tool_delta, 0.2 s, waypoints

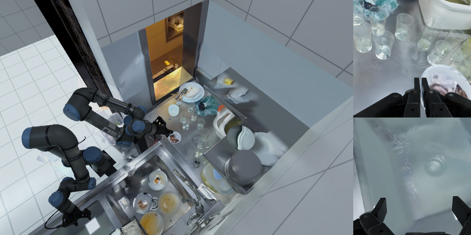R -610 1472 49, 27 89 -37, -92 12 -38, 88. L -29 1291 636, 70 69 21, 52 -28 -81, 5. Camera 1900, 1 86 51, 100 -1 0

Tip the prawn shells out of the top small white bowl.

R500500500 L498502501500499501495
